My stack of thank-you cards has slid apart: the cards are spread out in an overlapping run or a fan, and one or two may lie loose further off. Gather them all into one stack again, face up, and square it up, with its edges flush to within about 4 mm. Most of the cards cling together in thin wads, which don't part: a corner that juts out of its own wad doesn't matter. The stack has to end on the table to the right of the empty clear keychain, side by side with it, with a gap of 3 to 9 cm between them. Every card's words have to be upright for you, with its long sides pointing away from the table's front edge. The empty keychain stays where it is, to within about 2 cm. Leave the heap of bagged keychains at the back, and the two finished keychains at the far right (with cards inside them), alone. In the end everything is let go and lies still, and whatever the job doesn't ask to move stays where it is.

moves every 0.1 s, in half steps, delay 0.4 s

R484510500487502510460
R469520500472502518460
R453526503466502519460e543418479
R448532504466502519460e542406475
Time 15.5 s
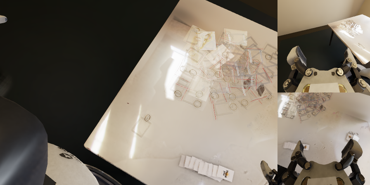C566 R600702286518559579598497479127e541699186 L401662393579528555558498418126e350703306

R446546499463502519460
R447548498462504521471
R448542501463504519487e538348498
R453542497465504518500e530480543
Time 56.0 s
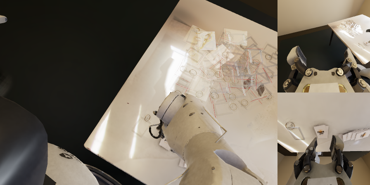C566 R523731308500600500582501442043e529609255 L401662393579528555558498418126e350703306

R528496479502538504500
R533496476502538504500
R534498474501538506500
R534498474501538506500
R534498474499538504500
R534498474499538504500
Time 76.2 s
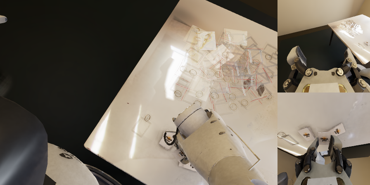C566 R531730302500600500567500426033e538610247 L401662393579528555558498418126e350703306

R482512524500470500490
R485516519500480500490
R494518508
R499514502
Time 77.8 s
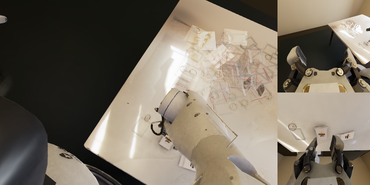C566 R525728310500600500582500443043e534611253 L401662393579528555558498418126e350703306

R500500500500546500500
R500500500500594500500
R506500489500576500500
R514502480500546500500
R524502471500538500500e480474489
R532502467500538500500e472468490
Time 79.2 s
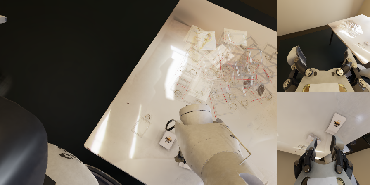C566 R534730298500600501503501400043e534607247 L401662393579528555558498418126e350703306

R517500486500516497500
R509498492500508500500
R509500492500512500500
R510500490500518500500
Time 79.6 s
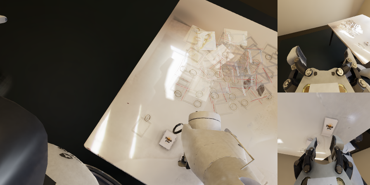C566 R537730295500600501489501401043e533605245 L401662393579528555558498418126e350703306

R512500489501520498500
R513500490501520498500
R508500494500510500500
R506500499
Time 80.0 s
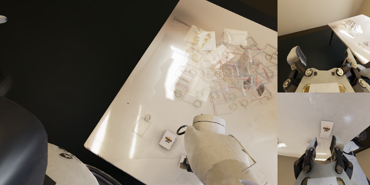C566 R538731293500600500480500402043e533605244 L401662393579528555558498418126e350703306

hold
hold
R506518499
R510536498
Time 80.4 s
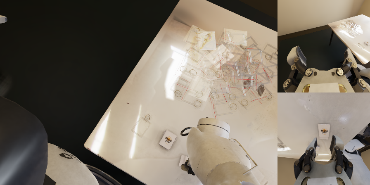C566 R540731292500600500472500404043e533605244 L401662393579528555558498418126e350703306

R508534494
R507524495497500500500
R507514501
R507510501
R506504499500502500495
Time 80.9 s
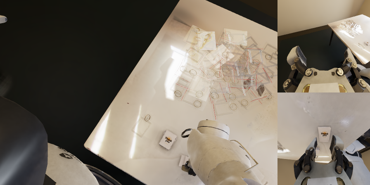C566 R541736291500600501472501404043e534607246 L401662393579528555558498418126e350703306

R506502499500502500495
R504500501500500500478e512506492
R503500500500500500480e512506492
R463474516502492501487
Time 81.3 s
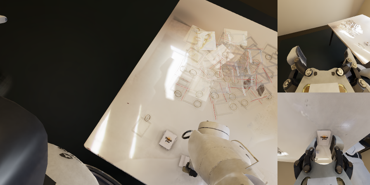C566 R542738291500600500473500404042e536609247 L401662393579528555558498418126e350703306

R429446529500484500488
R448456525500488500488
R485484511
hold
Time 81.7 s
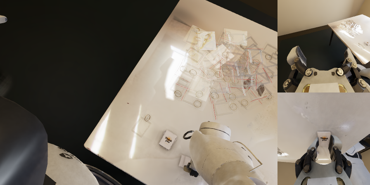C566 R540736292500600499473499404032e535608246 L401662393579528555558498418126e350703306

hold
hold
R502498501501452498490
R500500500500406500490
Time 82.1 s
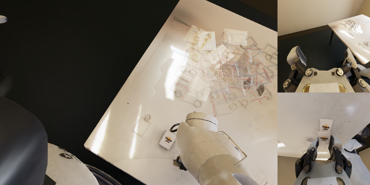C566 R533731295500600499479499402032e533606246 L401662393579528555558498418126e350703306

R493500499500388503490
R494500501500382503490
R483496520500406503490
R472494537499432502490
R464496556500458500490
R460500561500466500490
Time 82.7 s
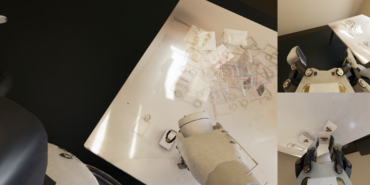C566 R534731295501600500543500410032e536608245 L401662393579528555558498418126e350703306

R470500545500476500490
R477504538502476501490
R478508536502470501490
R482506524500478500490
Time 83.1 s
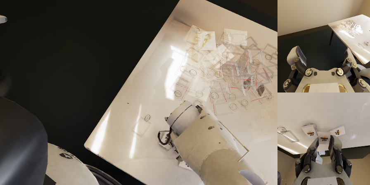C566 R527730304500600499574500433032e535609250 L401662393579528555558498418126e350703306

R494510511501492498490
R500514503e512514505
R498514499e513514503
R496510499
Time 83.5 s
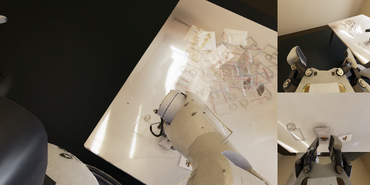C566 R523731311500600500585500447032e532611256 L401662393579528555558498418126e350703306

R497504500499500502514
R500502500500500500513
R507478495500508500510
R510454488500516500500
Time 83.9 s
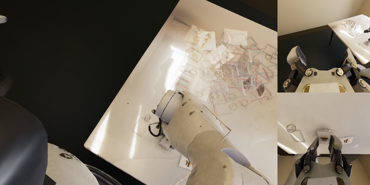C566 R523733311500600500585500447032e533613257 L401662393579528555558498418126e350703306

R508464494501510498500
R504486498
hold
hold
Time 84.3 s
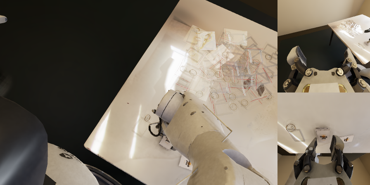C566 R524729310500600499582500442044e533612256 L401662393579528555558498418126e350703306

hold
R498500499500548500500
R500500500502594501500
R498502499500606503500
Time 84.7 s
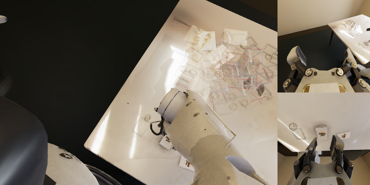C566 R524728310500600500581500442044e533610253 L401662393579528555558498418126e350703306

R500502497499608502500e460478514
R512504482498582499500e453470510
R534502468499558494500e467472496
R545504454498536496500
R539506452498530499500
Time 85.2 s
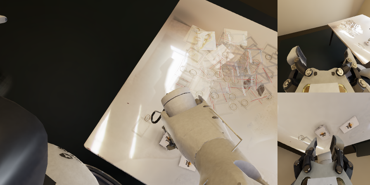C566 R523728310497600500526501403044e534610252 L401662393579528555558498418126e350703306

R527506468498520499500
R522504474498516499500
R520504475501516498500
R522506474501516498500
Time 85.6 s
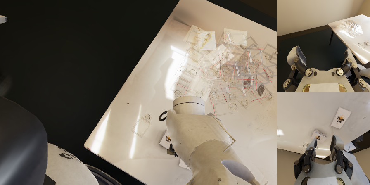C566 R529729302500600500493500400044e530606251 L401662393579528555558498418126e350703306

R516504477500512500500
R513502485500508500500
R510504488500510500500
R509504489500512500500
